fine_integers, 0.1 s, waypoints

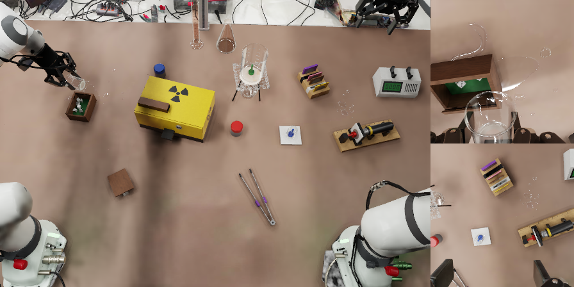R 537 -486 452, -8 9 -99, -14 -99 -8, 88. L 571 491 106, -16 -49 -86, 95 -32 0, 45. Camera -198 -30 1184, 44 -1 -90, 2 -100 2
53687,-48604,45219,-30447,2082,1352,8813,57119,49074,10578,22377,16138,-6199,4470

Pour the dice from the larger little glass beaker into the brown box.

53686,-48596,45222,-30446,2082,1352,8816,58773,50564,10414,24045,17185,-3492,396
